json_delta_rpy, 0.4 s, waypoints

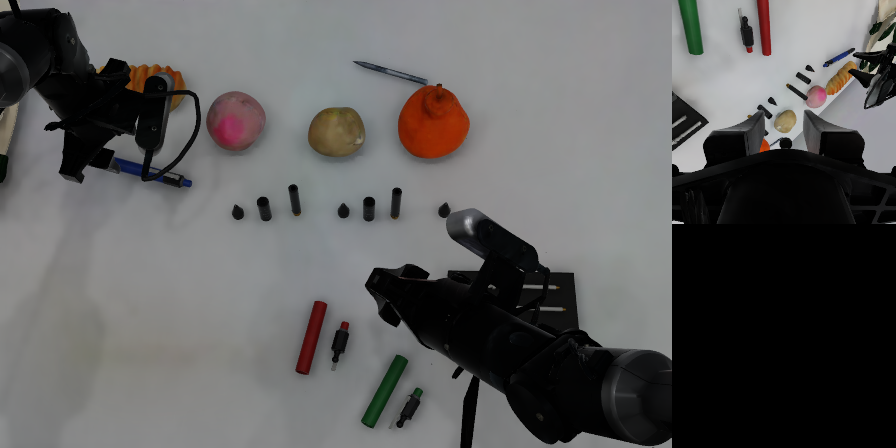R 269 -33 142, 57 49 -66, 16 72 68, 39. L 481 285 61, 12 -4 -99, 95 -29 12, 44. Camera -1 6 841, 44 2 -90, 0 -100 -3

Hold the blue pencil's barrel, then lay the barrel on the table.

{"right": {"position": {"x": 7.2, "y": -0.6, "z": 38.9}, "rotation": {"roll": 5.4, "pitch": -10.2, "yaw": 0.5}, "grip": 0.40}, "left": {"rotation": {"roll": 0.1, "pitch": 0.0, "yaw": 0.1}}}
